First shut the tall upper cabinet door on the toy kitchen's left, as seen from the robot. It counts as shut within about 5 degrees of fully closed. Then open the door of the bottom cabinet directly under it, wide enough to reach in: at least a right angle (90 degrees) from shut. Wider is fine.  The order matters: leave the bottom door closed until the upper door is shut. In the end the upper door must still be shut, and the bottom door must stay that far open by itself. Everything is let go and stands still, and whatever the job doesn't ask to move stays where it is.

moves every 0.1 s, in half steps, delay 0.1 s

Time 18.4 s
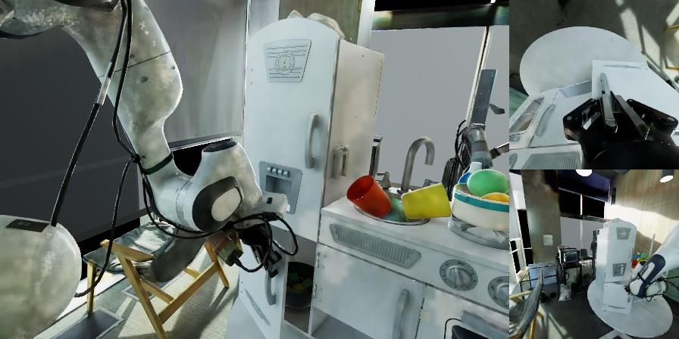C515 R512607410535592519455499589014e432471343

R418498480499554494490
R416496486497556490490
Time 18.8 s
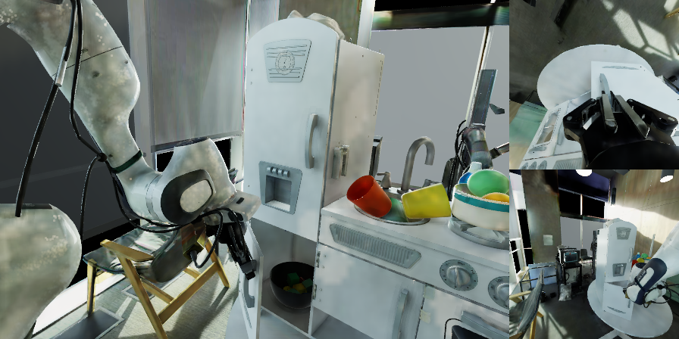C515 R498607407536593511479497598014e414472343

R410496503495558486490
R411496511493558487490
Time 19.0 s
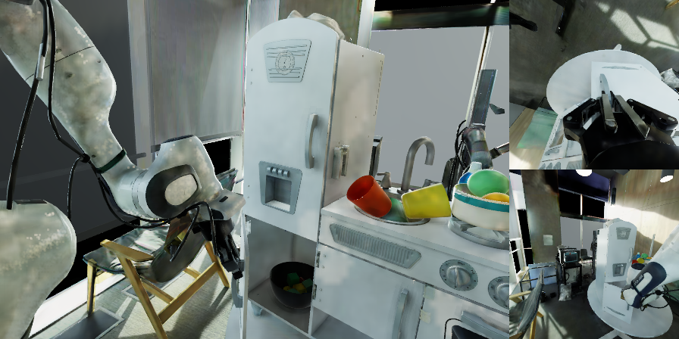C515 R491608407537593505492497600014e405475342

R409496517493558487490
R410496525493558489490
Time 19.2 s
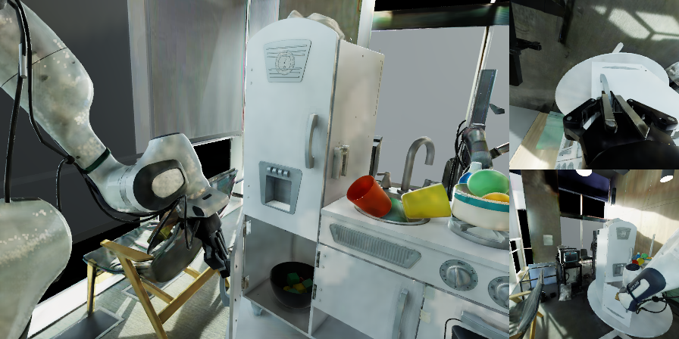C515 R484608408537593499506499600014e396479342

R409496531495558488490
R409496539497558488490
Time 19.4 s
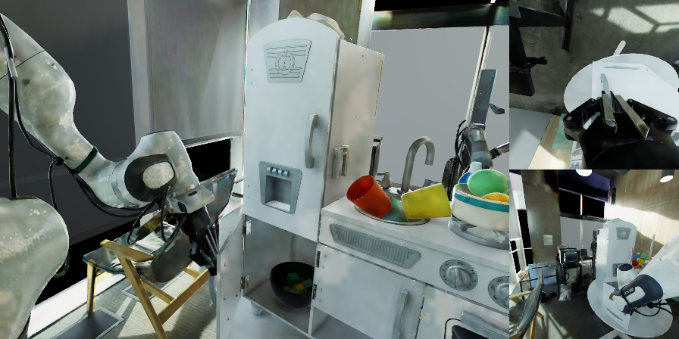C515 R477608410537593493519500598013e389483342

R410496545497558488490
R411496553497558488490
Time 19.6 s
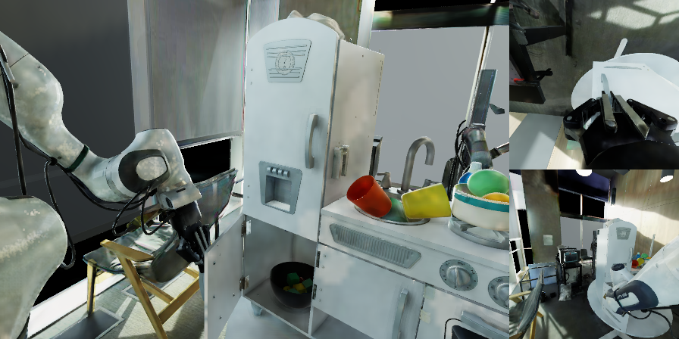C515 R471608413536593487533501595013e384486342

R412496561497558490490
R414498569497558490490
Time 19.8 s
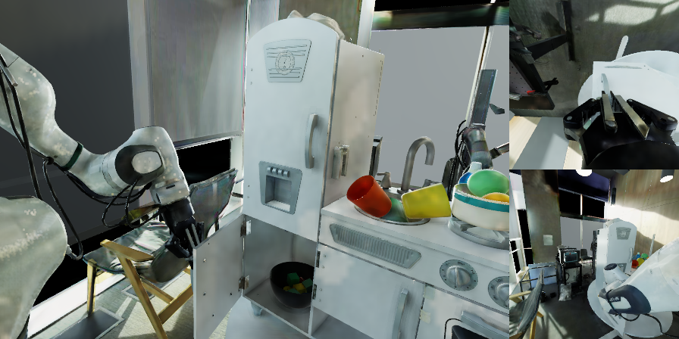C515 R467608415534592483542501591013e382489343

R419498572497556490490
R436498561497544490490
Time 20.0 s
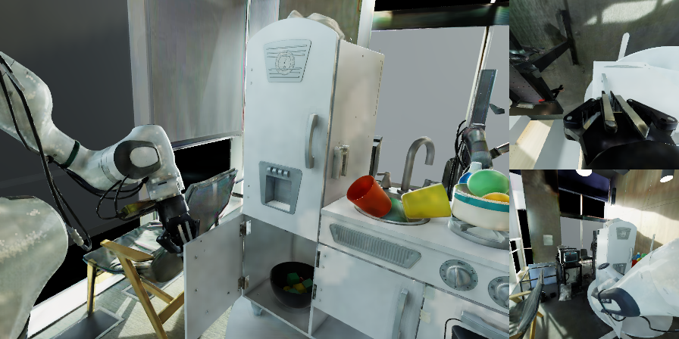C515 R461608420531592477557502582013e380493346

R444498562497538492490
R450498561497534492490
